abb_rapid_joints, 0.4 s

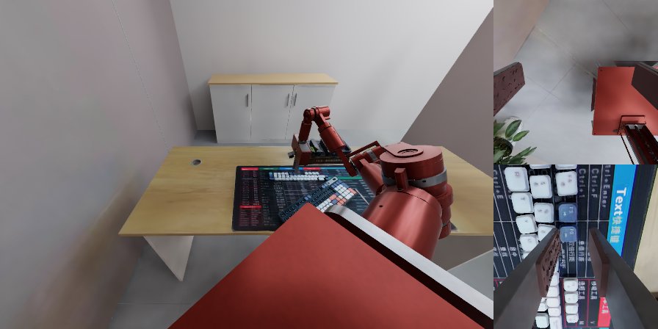R joints 147 -36 -104 -58 45 115 -70, 437 -664 37, 0 0 -100, 77 -64 0, 24. L joints -123 -87 102 -110 -15 142 -20, 445 412 78, -2 0 -100, 0 -100 0, 94. Torso joints 589. Base. Head -40 40. Camera 93 -36 631, 59 -49 -64, -65 -76 0
T_ROB_R: MoveAbsJ [146.8,-35.9,-104.3,-57.9,44.9,115.0,-69.9], vmax, fine, tool0;
T_ROB_R: g_MoveTo 23.6;
T_ROB_L: MoveAbsJ [-122.8,-87.4,102.3,-109.7,-14.8,141.5,-20.5], vmax, fine, tool0;
T_ROB_L: g_MoveTo 94.0;
Set_torso [589.0];
Set_base [0.0,0.0,0.0];
Set_head [-39.9,40.0];

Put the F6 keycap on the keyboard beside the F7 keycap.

T_ROB_R: MoveAbsJ [146.2,-36.0,-104.2,-57.9,44.9,114.7,-69.9], vmax, fine, tool0;
T_ROB_R: g_MoveTo 22.2;
Set_head [-39.8,39.9];
